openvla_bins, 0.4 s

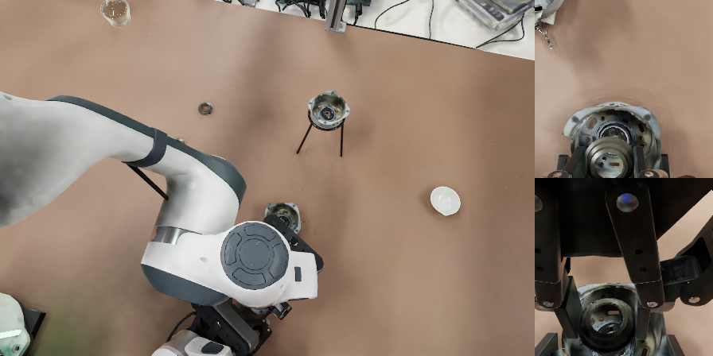R -24 239 694, 52 -24 82, 72 64 -27, 77. L -17 220 672, -1 40 91, 71 64 -28, 39. Camera 757, 0 -39 -92

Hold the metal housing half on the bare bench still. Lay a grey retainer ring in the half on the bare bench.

128 128 128 128 128 128 185 128 129 130 128 128 128 0
